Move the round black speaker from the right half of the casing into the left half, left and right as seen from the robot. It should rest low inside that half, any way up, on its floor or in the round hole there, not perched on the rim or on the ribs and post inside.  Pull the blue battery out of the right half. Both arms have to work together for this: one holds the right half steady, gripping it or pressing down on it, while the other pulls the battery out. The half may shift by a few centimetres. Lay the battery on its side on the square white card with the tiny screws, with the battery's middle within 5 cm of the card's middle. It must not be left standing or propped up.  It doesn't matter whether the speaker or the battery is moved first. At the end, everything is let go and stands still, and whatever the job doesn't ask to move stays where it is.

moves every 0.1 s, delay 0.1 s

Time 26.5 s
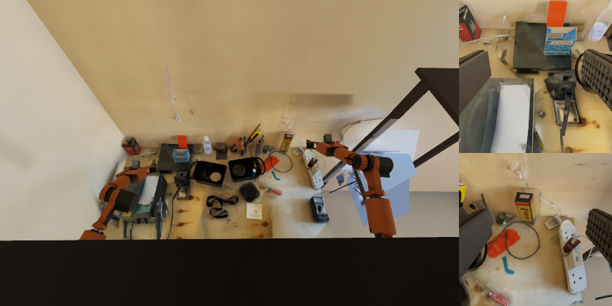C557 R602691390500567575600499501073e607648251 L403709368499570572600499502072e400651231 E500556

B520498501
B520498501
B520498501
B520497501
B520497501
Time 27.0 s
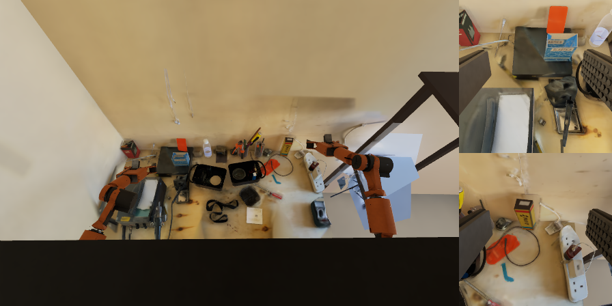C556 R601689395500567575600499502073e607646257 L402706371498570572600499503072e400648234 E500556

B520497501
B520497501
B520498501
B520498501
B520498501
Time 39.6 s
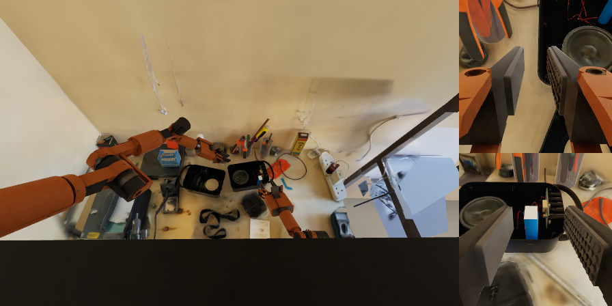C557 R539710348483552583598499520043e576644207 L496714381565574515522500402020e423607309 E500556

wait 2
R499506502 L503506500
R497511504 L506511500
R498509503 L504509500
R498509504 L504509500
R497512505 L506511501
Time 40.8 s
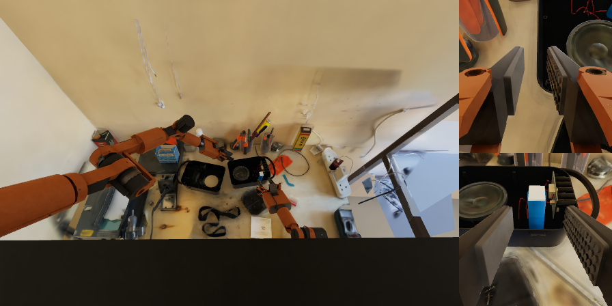C556 R535705353485553583598500518043e568641212 L498708386566574513520500402020e422602315 E500556

R498506504 L505509500
R499505504 L504508501
R499505504e503512503 L504507501
R499504503e504509503 L503506500
R499502503 L503505500
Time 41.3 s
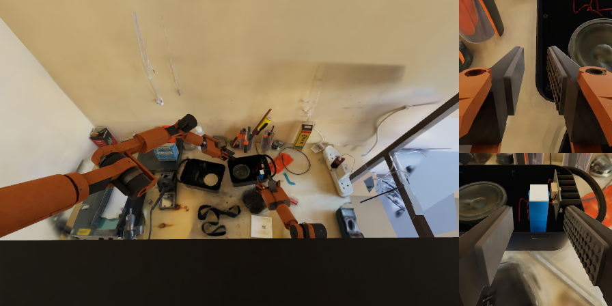C557 R538708351484553583598500518043e573646209 L505712382566574513520500402020e428607310 E500556

R499504503 L503505501
R499503503 L504504501
R499504503 L503505501
R500503504 L503504500
R499503503 L502505500
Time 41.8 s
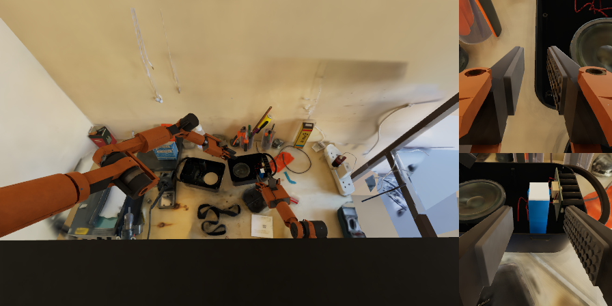C556 R534701357484553583598500519043e569641215 L502705386566574513520500402020e425600315 E500556

R499502503 L503504501
R499502503 L503503501
R499502502 L502503500
R500502502e505507502 L502502500
R500503502e506507503 L502503501
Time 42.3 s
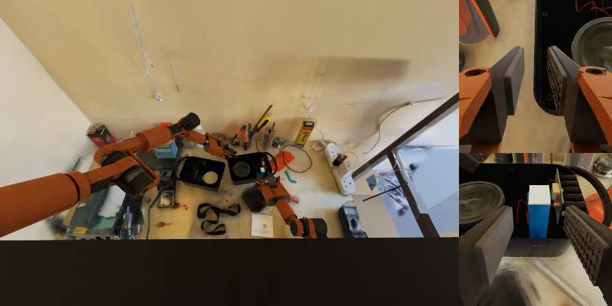C556 R538701360486553583599500517043e570643216 L508706388566574512518500402020e429602318 E500556

R500503503 L502504501e501509498
R499502503 L502504500
R499503503 L503505500
R500502503 L503503501
R500502501 L501502501
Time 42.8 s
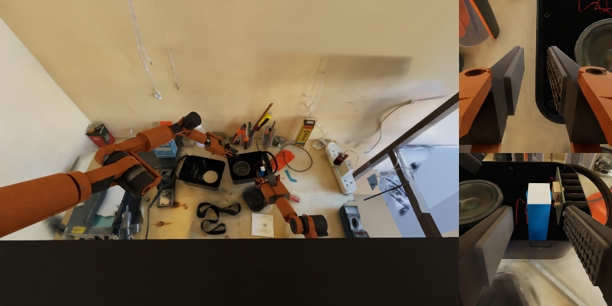C556 R538702359485553583598500518043e572646216 L510708386566574513519500402020e430604315 E500556

hold
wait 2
R500501500500500500492 L500501500500500500492
R500501500500500500492 L500501500500500500492
R500501500500500500484 L500500500500500500488
R500501500500500500484 L500500500500500500491
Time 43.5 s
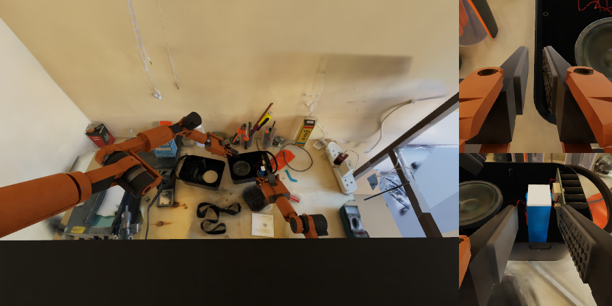C556 R537702359485553583598500518033e572646216 L510707386566574513519500402010e430604315 E500556

R500500500501500500484 L500501500500500500493
R500500500500500500486
R501501500500500500488
R500501500500500500488
R500501500500500500492
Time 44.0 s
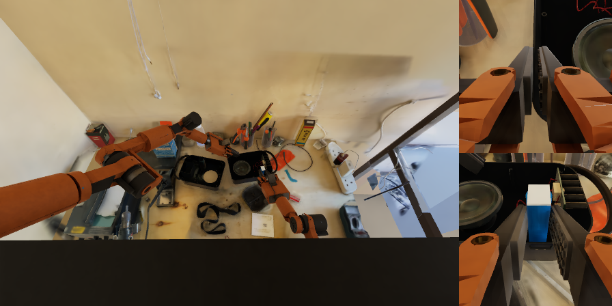C556 R538702359485553583598499518018e572646216 L510707386566574513519499402004e430604315 E500556

R500500500500500500492
R500501500500500500492
hold
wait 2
R500495500
R500490500
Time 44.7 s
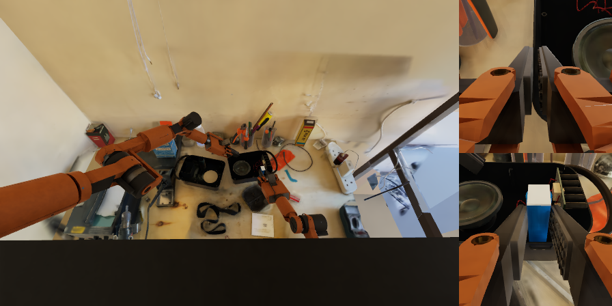C556 R538701359485553583598499518018e572646216 L510707386566574512519499402004e431604315 E500556

R500488500
R500486501
R500487501
R500489500
R500489500e505502501
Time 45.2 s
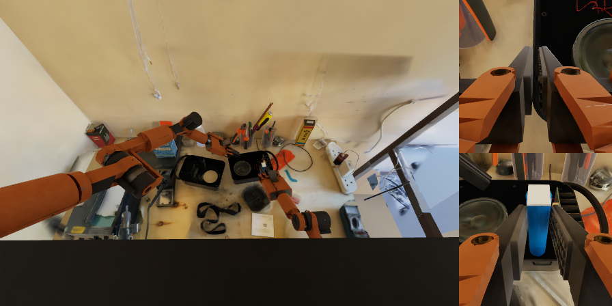C556 R538694360485553584598499518018e571645215 L511707385566574512519499402004e431604315 E500556

R500487500e506503502
R501487500
R500487500
R500491500
R500493501
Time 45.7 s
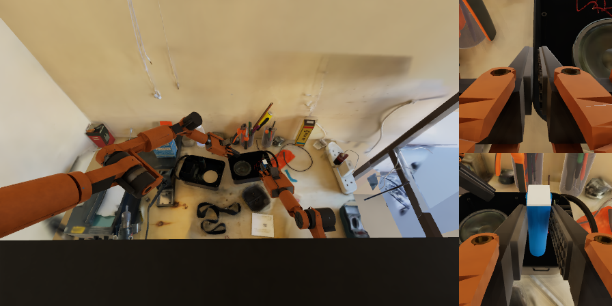C556 R538688360485553584598500518018e572646215 L511707385566574512519499402004e431604315 E500556

R500492500
R500494500e505502502
Re506503502
hold
hold
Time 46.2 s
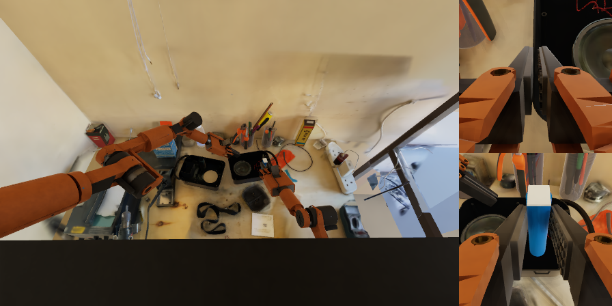C556 R537685359485553583598500518018e572646216 L511707385566574512519499402004e431604315 E500556

hold
R499501495496498497490
R499501490492497495490
R498500488490497495490
R497500486489496495490
R497499488490497495490e502504517
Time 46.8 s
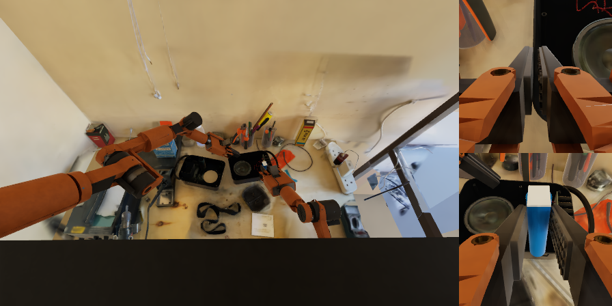C556 R537685355485564575597495523018e571646219 L511707385566574512519499402004e431604315 E500556

R498501489490497495490e504505520
R498501488490496494490
R498501488491497495490
R497502488491497495490
R497502487490496494490e502503526
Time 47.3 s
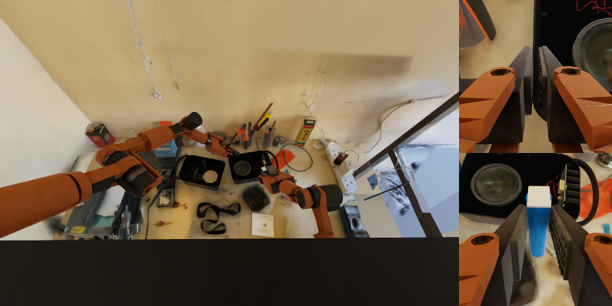C556 R536686348489578561595491530018e569647228 L511707385566574512519499402004e431604315 E500556

R497502488490496495490e506503528
R499503489490496495490
R498504488490497495490
R497504488490497495490
R498505487490497495490e505500525
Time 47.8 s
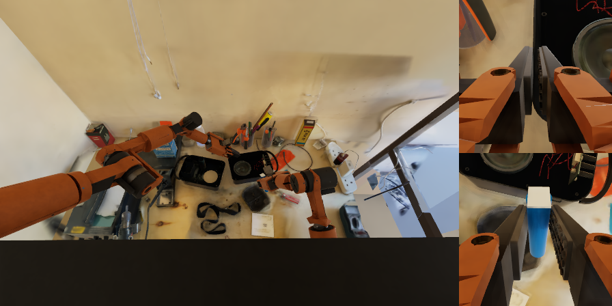C556 R535687341493589544592488538018e567646240 L511707385566574512519499402004e431604315 E500556

R498505488491497495490e508501526
R500507489491496494490
R499504493494498496490
R498504492494498497490
R498507488492497496490e505499518
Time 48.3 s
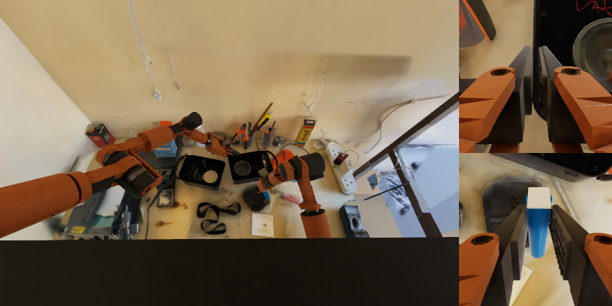C556 R534690335499596529589487545018e567645250 L511707385566574512519499402004e431604315 E500556

R498507488491497495490e506498522
R499505492494497496490
R498505492494498497490
R498507489492497496490
R498507488491497495490e501496518
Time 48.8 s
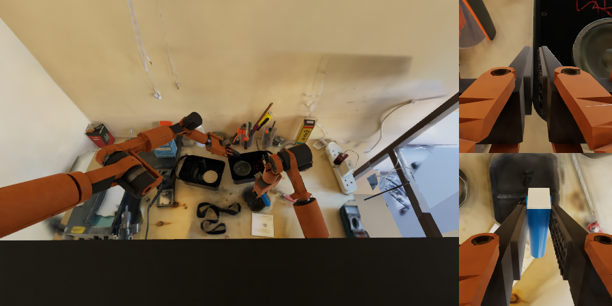C556 R533694329505599515585488551018e567644258 L511707385566574512519499402004e431604315 E500556

R499505491494498496490e504497517
R499506492494497496490
R498507489492497496490
R498507487491497496490
R499505491493498496490e500495515
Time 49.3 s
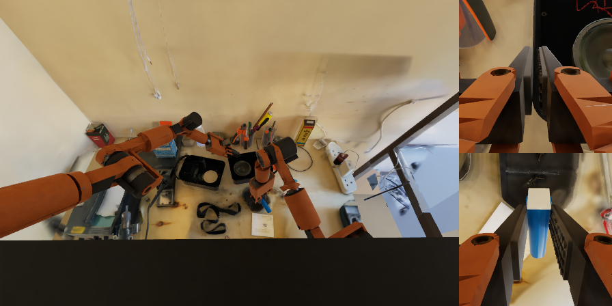C556 R532697323513599501581489557018e565641265 L511707385566574512519499402004e431604315 E500556

R499505491493498496490e501495516
R498506489492497496490
R498507488491497495490
R497505492493497496490
R498506492494498497490
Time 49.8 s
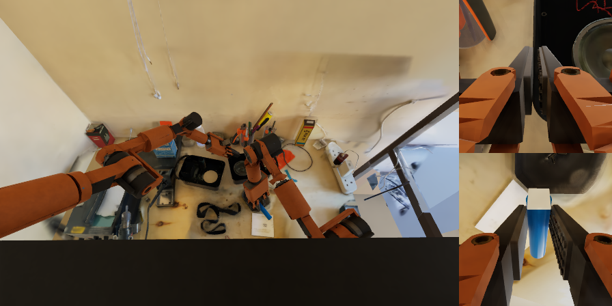C556 R531700317521597487578492562018e562638272 L511707385566574512519499402004e431604315 E500556

R499507488492497496490e498493514
R498507488491497495490e496491516
R499505492493498496490
R499506494495498497490
R499509495494498497490
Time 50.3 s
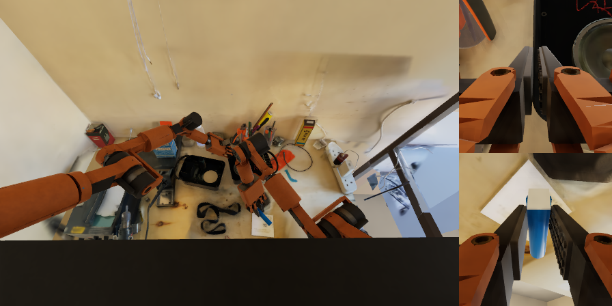C556 R530704312529593475574495567018e559634277 L511707385566574512519499402004e431604315 E500556

R499510496494498497490
R499508496495498497490
R499507496496498498490e497492512
R499506498497499499490e500494511
R500506500498499499490
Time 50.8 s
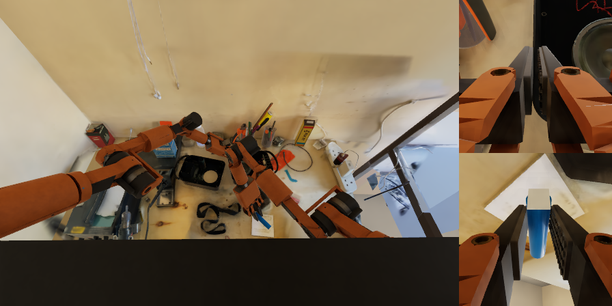C556 R529708309534588468571498570018e555630282 L510707385566574512519499402004e431604315 E500556

R500506500498499499490
R500506500
R500506500499500499490
R500505500498500499490
R499504500
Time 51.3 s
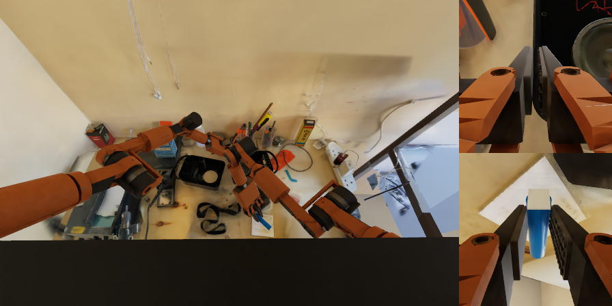C556 R530711309536587465571499570018e554627284 L510707385566574512519499402004e431604315 E500556

R500504500499499499490
R500505500
R500505501499499499490e498494508
R500504500e500495508
R500503500
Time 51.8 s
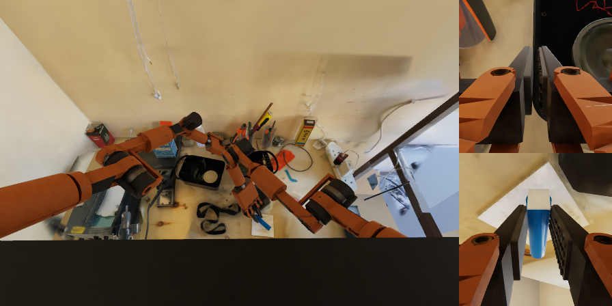C556 R530713309538585464570500572018e552625287 L510707385566574512519499402004e431604315 E500556

R500504500
R500505500
R500505500
R500505500
R500503500
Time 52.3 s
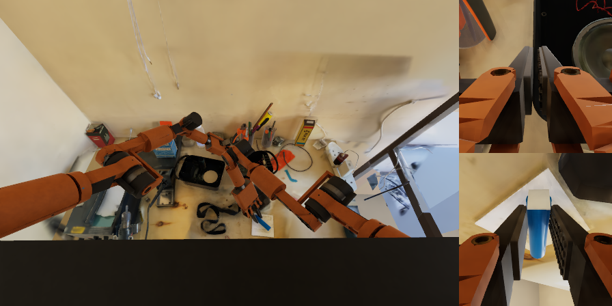C556 R530715309538585464570500572018e551624288 L510707385566574512519499402004e431604315 E500556

hold
hold
hold
hold
R500501500499500500517
R500500500499500500518
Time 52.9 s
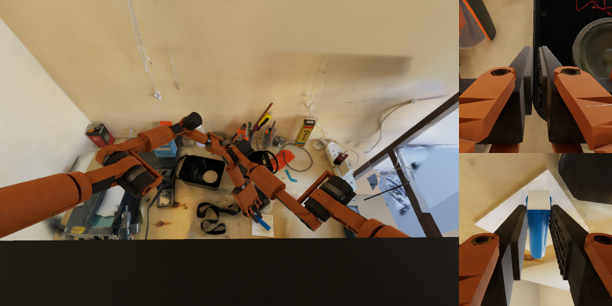C556 R530715309538585463570500572019e551624288 L510707385566574512519499402004e431604315 E500556

R500500501500500500515
hold
hold
hold
hold
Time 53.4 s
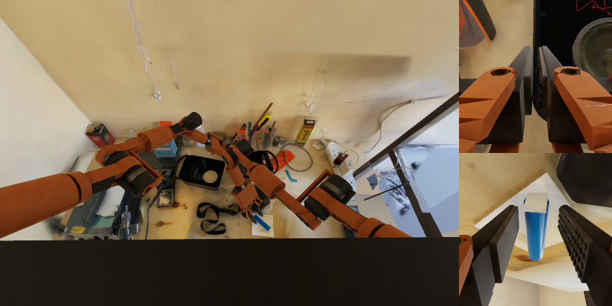C556 R530716310538585463570500572034e551623288 L510707385566574512519499402004e431604315 E500556

hold
hold
R500495500
R500489500
R500489501
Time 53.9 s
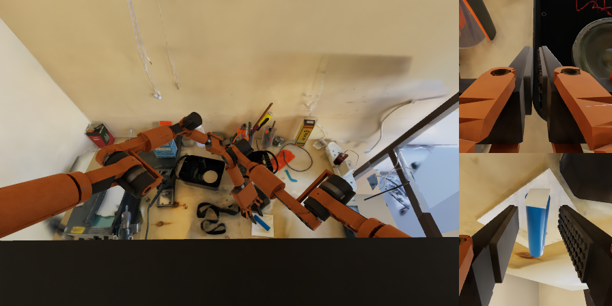C556 R529714310538585463569500572034e551623288 L510707385566574512519499402004e431604315 E500556

R500490504501499502500
R499490506502497505500
R499489507502497505500
R500489507501497504500
R500492506501498504500
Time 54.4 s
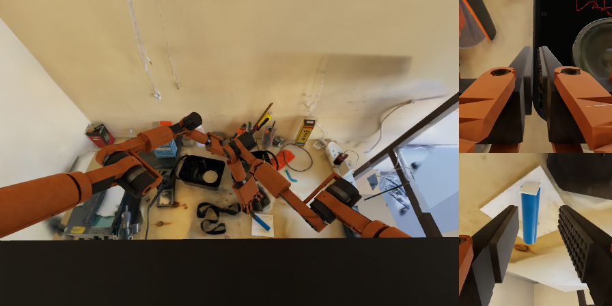C556 R529707313534588467566502575034e556626288 L510707385566574512519499402004e431604315 E500556

R500494508501497505500
R500494511502495507500e517504506
R499494512503495508500e520505506
R500495510502496506500
R500495510502496506500
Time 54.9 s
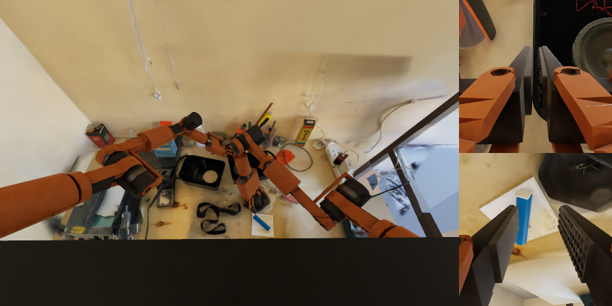C556 R528703317526593472560507580034e563629289 L510707385566574512519499402004e431604315 E500556

R499495512502495507500
R499495512502495507500
R499495510502496506500
R499495510502496506500
R499495511502495507500
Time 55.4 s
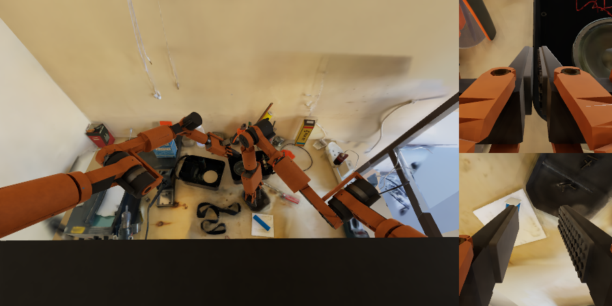C556 R527700324517596478551510585034e569630290 L510707385566574512519499402004e431604315 E500556

R499495513502495508500e518501506
R499496510502496507500e515500506
R500496511502495506500
R499497513502495507500
R498496514503495508500
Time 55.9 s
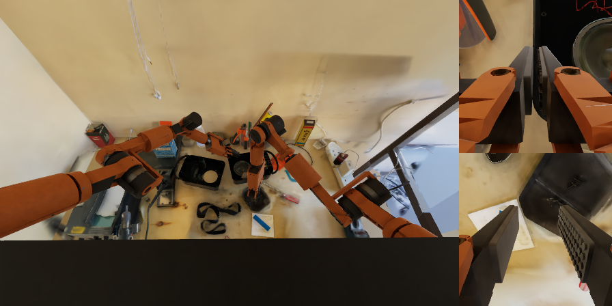C556 R526698328506598482541514590034e576631292 L510707385566574512519499402004e431604315 E500556

R499497510502496506500
R499498510502496506500
R499498513502495507500
R499498514502495508500
R499498511502496506500
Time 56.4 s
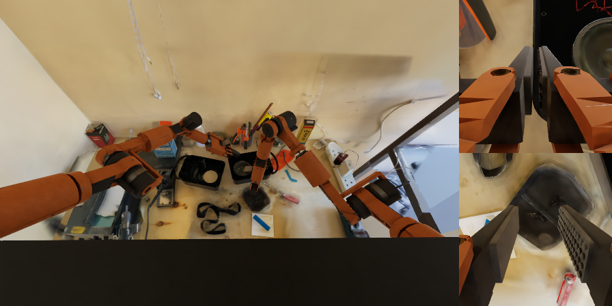C556 R525696335493599487530515594034e582631293 L510707385566574512519499402004e431604315 E500556

R499499511502497506500
R498499514502495507500
R499499514502495507500
R499499511502496506500
R499500512502496507500
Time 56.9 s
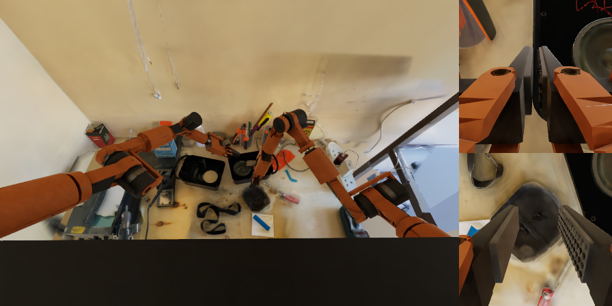C556 R524695342482598489519514597034e587631293 L510707385566574512519499402004e431604315 E500556

R498501513502495508500
R499501513502496507500
R499500513502496506500
R498500513502496507500
R498501514502496507500
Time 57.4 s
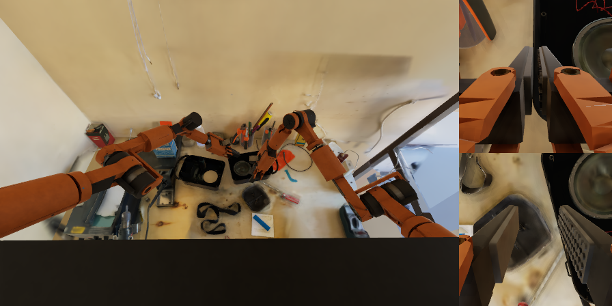C556 R523695349470595491508512599034e591630294 L511707385566574512519499402004e431604315 E500556

R499501514502495507500
R498500513502496507500
R498501513502496507500
R499501512502496506500
R499500511501497505500
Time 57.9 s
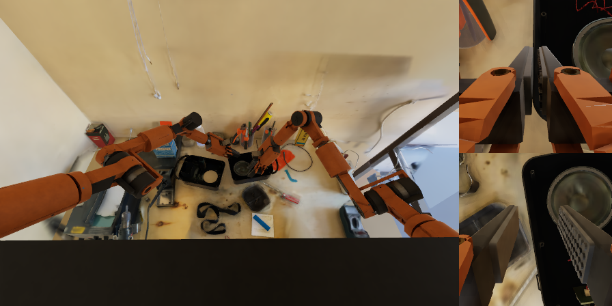C556 R522695356458590492497508600034e593629296 L511707385566574512519499402004e431604315 E500556

R499500511501497505500
R499500510502497505500
R499500508501497505500
R499501507501497504500
R499500507501498503500
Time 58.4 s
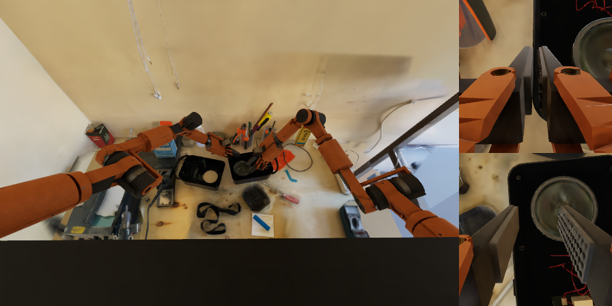C556 R521695360451587491491505599034e593627298 L511707385566574512519499402004e431604315 E500556

R499500506501498503500
R499500506501498503500
R500501505501499503500
R500500505500499502500
R500501505500499502500
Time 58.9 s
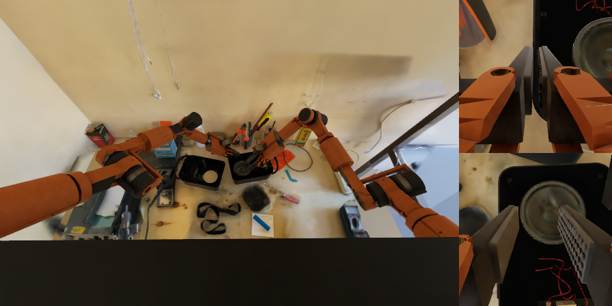C556 R521695363447584490487503599034e593626300 L511707385566574512519499402004e431604315 E500556

R499500505501498502500
R499500504501499502500
R499500504501499502500
R500501504500498503500
R500501505500499503500
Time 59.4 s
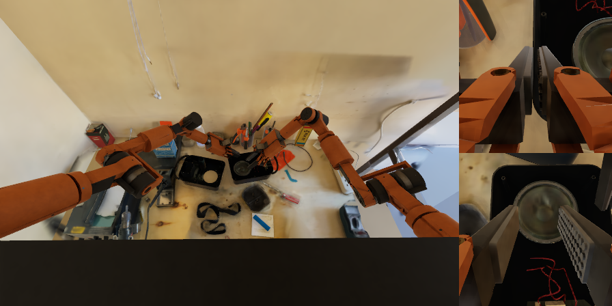C556 R521696366444582490484501599034e593624301 L511707385566574512519499402004e431604315 E500556

R499500505501499502500
R499499504501498502500
R499500504
R500500502
hold
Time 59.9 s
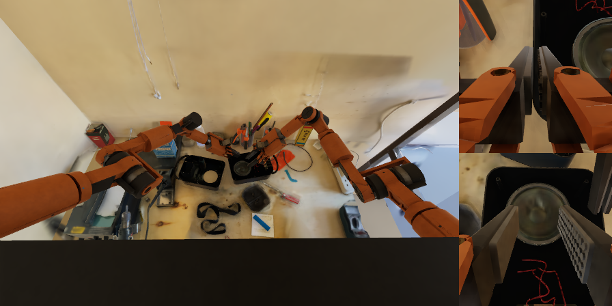C556 R521696368442580489482500598034e592622303 L511707385566574512519499402004e431604315 E500556

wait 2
R503506501
R507511502501500498500
R506509501
R506510501500501498500
R508512501500501497500
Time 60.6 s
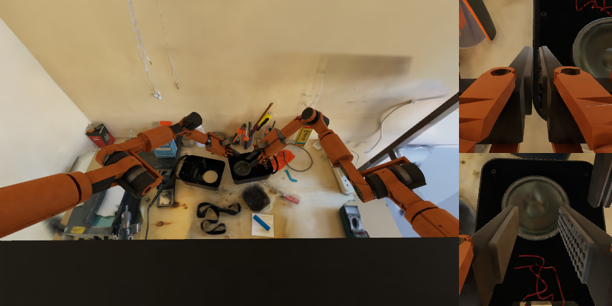C556 R522698369443581490482499598034e592622304 L511707385566574512519499402004e431604315 E500556

R508512501501500497500
R508512501501500497500
R508513501500500497500
R505508501
R503509500500501498500
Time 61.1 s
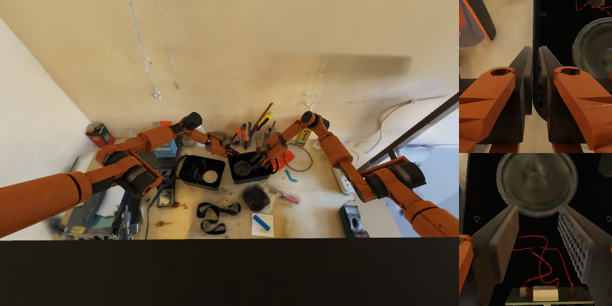C556 R527705369447584491483500598034e592622304 L511707385566574512519499402004e431604315 E500556

R501513500
R501515500501500499500
R501511500
R497510499
R494512498
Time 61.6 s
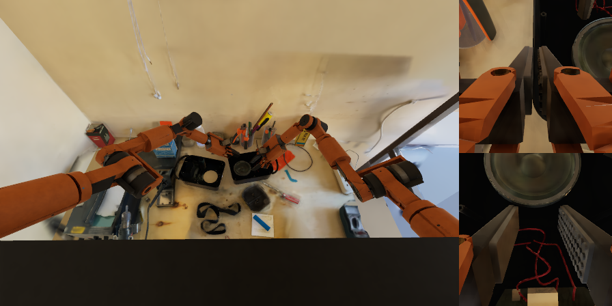C556 R527710370449585492483499599034e590622304 L511707385566574512519499402004e431604315 E500556

R494510499
R491504499
R488499498
R488496497
R489495498
